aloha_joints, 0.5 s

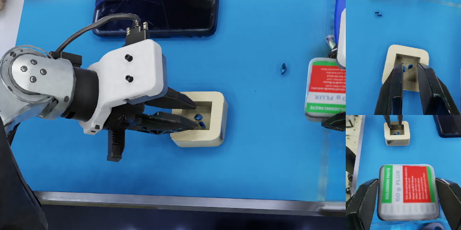R joints -36 -54 15 14 23 0 84, 266 -138 79, 2 82 -58, 100 -2 0, 60. L joints -44 44 -35 -22 -22 54 -45, 249 13 37, 11 -70 -71, -98 -17 1, 15. Camera 7 -202 708, 32 31 -90, 14 -95 -27
[-0.763, 0.772, -0.611, -0.391, -0.380, 0.944, -0.790, 0.18, -0.632, -0.942, 0.262, 0.242, 0.400, 0.001, 1.461, 0.73]

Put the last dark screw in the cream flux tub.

[-0.862, 0.692, -0.597, -0.368, -0.393, 1.079, -0.756, 0.27, -0.632, -0.942, 0.262, 0.242, 0.400, 0.001, 1.461, 0.24]
